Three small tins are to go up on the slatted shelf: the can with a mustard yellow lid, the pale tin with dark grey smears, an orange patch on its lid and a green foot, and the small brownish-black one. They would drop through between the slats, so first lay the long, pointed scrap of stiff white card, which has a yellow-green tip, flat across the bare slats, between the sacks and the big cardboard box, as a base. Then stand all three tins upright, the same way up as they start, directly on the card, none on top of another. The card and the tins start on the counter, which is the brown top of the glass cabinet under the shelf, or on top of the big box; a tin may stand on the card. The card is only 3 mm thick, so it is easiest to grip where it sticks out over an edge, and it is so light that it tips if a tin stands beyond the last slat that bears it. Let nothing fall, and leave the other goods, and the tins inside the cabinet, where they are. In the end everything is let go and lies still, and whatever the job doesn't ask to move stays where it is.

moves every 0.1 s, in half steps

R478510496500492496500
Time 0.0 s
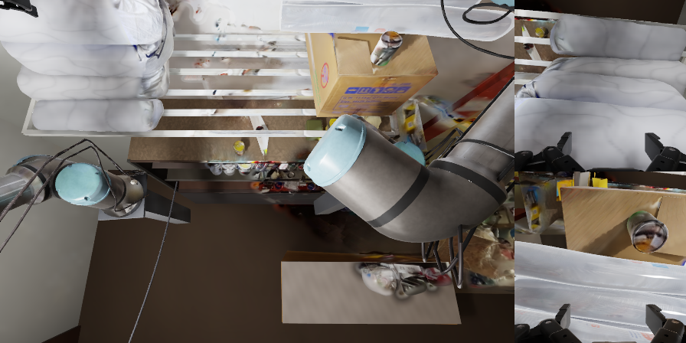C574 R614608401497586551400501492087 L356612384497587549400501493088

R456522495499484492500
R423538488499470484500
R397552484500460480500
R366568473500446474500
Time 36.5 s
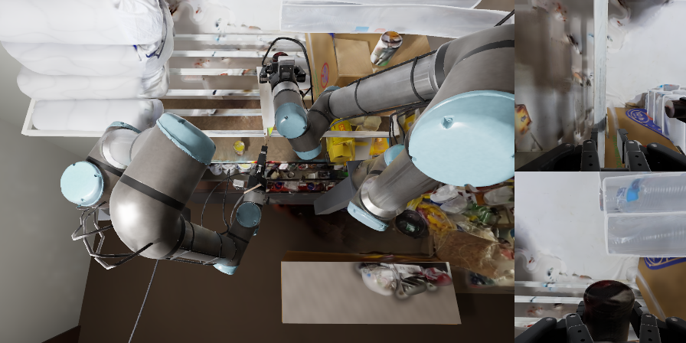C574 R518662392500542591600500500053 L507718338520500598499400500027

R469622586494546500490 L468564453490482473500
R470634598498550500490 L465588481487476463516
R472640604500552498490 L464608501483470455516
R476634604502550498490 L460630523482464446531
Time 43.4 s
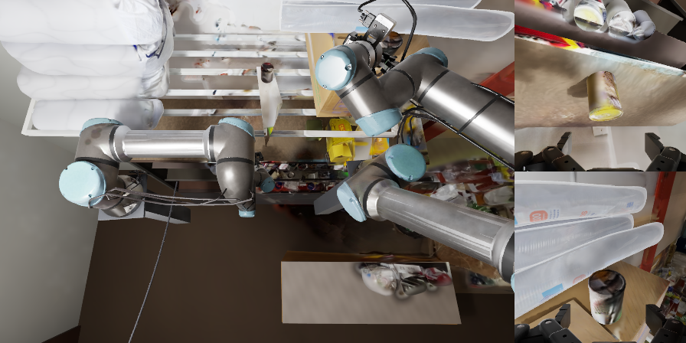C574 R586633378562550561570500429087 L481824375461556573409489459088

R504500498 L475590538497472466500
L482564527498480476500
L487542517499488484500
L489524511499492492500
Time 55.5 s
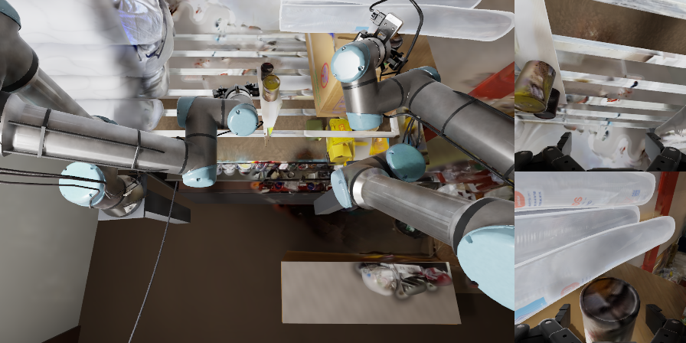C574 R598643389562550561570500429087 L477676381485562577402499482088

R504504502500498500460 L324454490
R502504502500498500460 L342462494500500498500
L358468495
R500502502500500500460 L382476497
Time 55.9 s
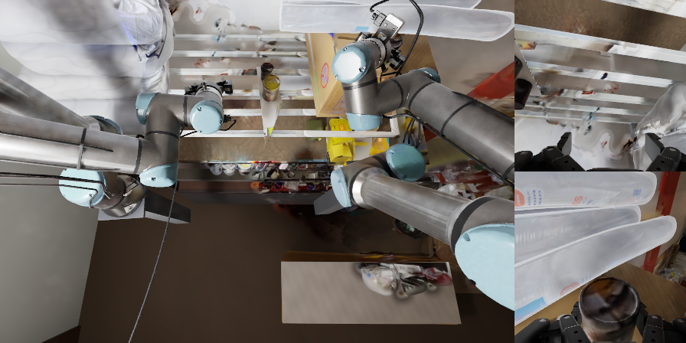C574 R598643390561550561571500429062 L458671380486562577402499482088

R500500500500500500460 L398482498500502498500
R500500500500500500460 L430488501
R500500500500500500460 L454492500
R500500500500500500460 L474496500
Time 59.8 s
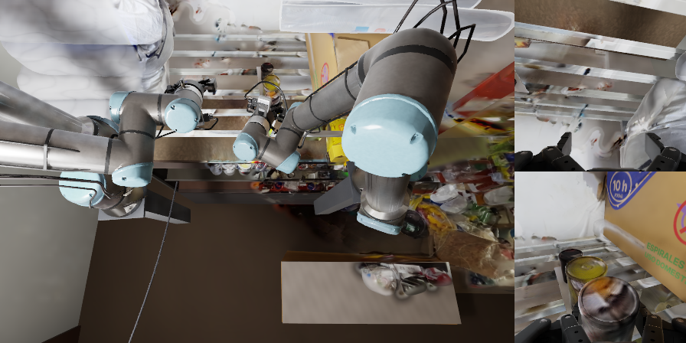C574 R515699379531550581594499465061 L447669380487562577401500483088

R499522512
R498510506
R498504504
hold
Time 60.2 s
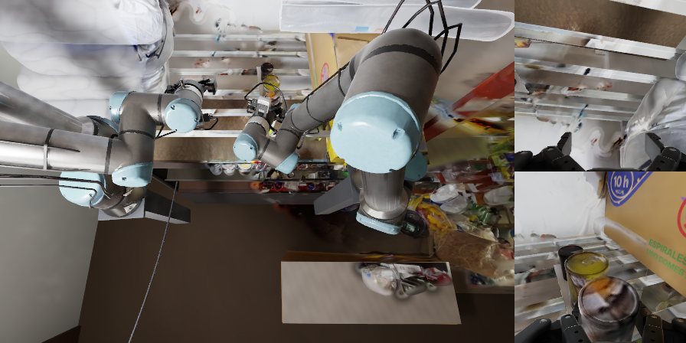C574 R515701380531550581594499465061 L447669380487562577401500483088

hold
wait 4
R502510504
R501520508
R501530510
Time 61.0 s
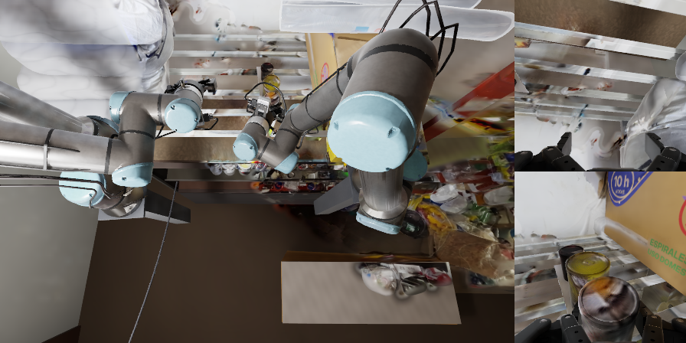C574 R515702381531550581594499465061 L447669380487562577401500483088

R501538510
R499534508
R500530504
R500522502
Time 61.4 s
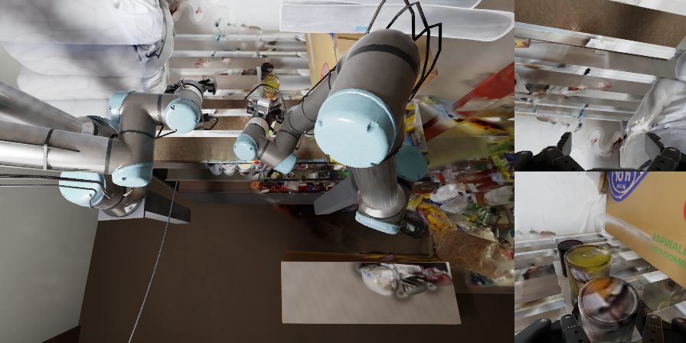C574 R515705382531550581594499465061 L447669380487562577401500483088

R500514500
R500510500500500500522
R500506500500500500522
R500506500500500500522
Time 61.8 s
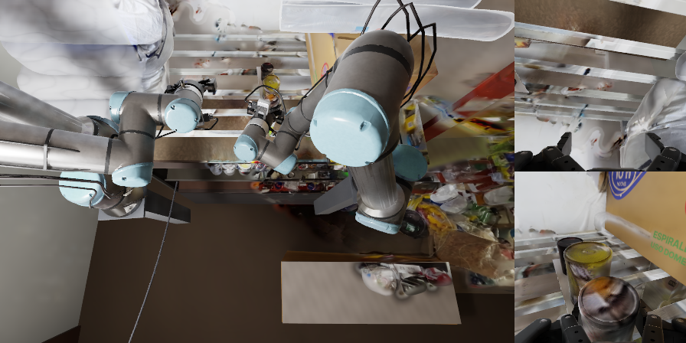C574 R515707382531550581594499465061 L447669380487562577401500483088

R500504500500500500522
R500502500500500500522
R500502500500500500506
hold
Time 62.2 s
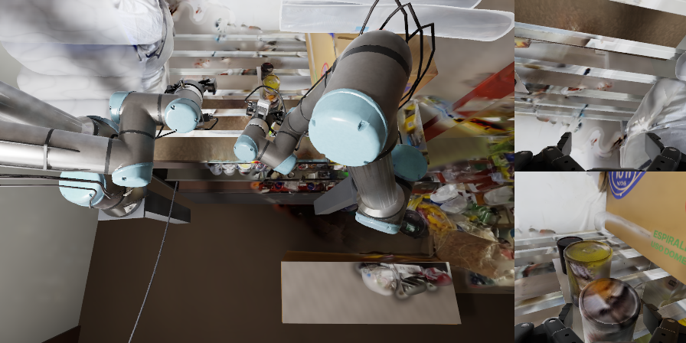C574 R515707382531550581594499465083 L447669380487562577401500483088

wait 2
R495490488
R490482473
R482470452
R473458434
R472442418
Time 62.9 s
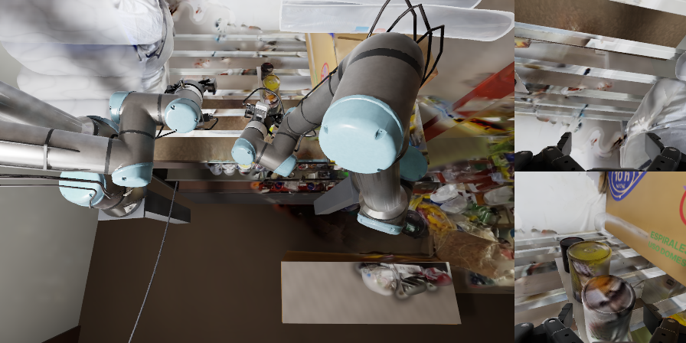C574 R513705377531550581594499465083 L447669380487562577401500483088

R473428408
R479416404
R483410404
R489412413
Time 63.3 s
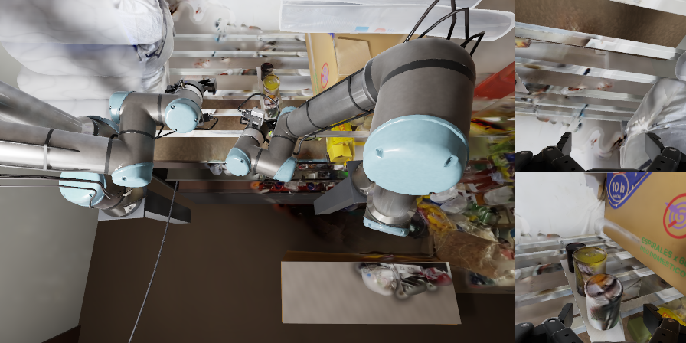C574 R510696366531550581594499465083 L447669380487562577401500483088

R492416421
R495428433
R496438444
R497456460
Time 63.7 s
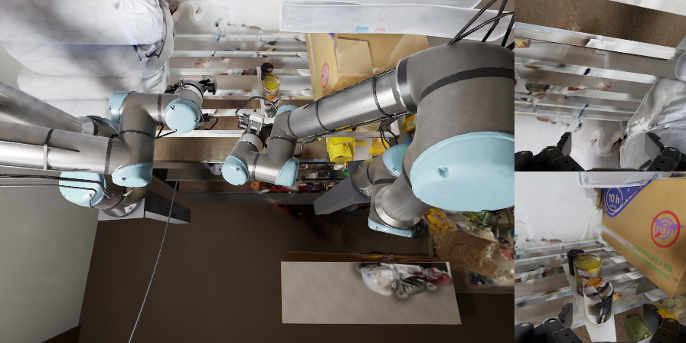C574 R510687358531550581594499465083 L447669380487562577401500483088

R498472474
R499484486
R501492492
R500496496
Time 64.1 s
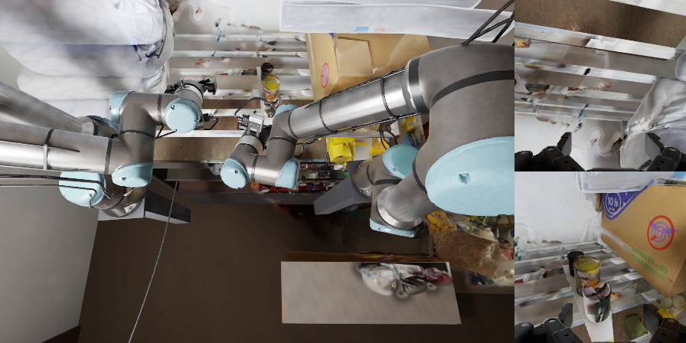C574 R509684356531550581594499465083 L447669380487562577401500483088

hold
hold
hold
hold
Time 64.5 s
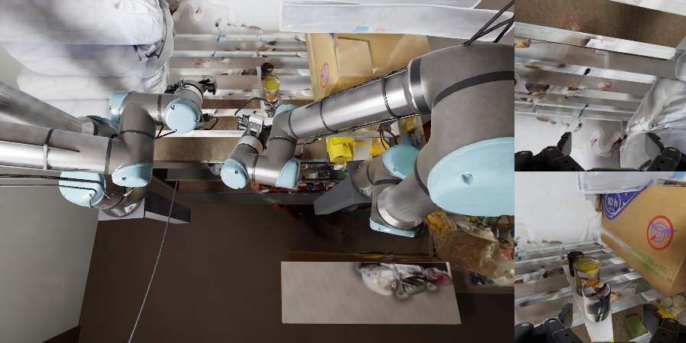C574 R509684356531550581594499465083 L447669380487562577401500483088

hold
hold
hold
hold
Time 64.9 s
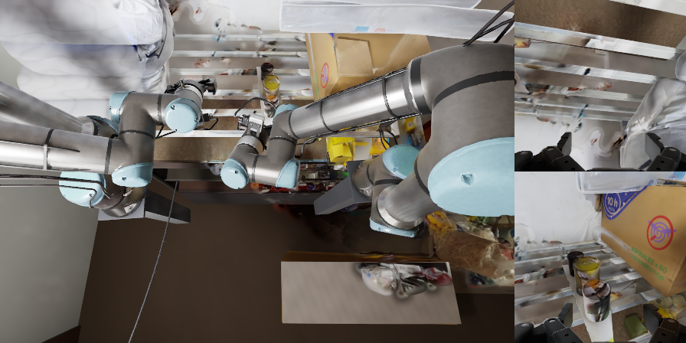C574 R509684356531550581594499465083 L447669380487562577401500483088

hold
hold
hold
hold
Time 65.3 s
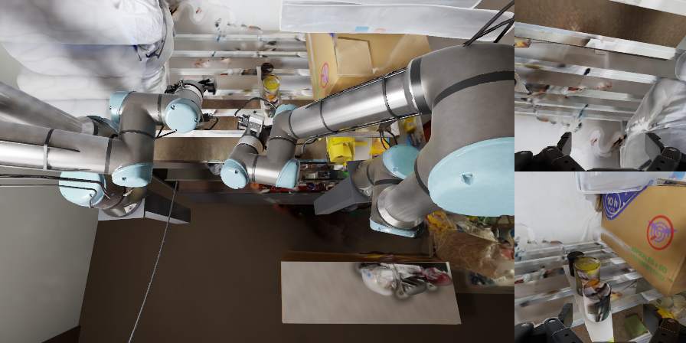C574 R509684356530550581594500465083 L447669380487562577401500483088

hold
hold
hold
hold
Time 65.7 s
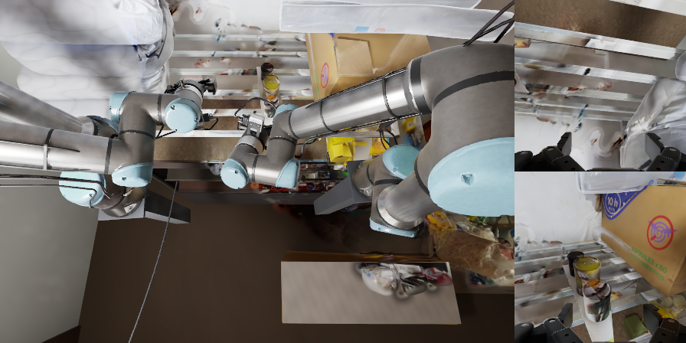C574 R509684356530550581594500465083 L447669380487562577401500483088

done
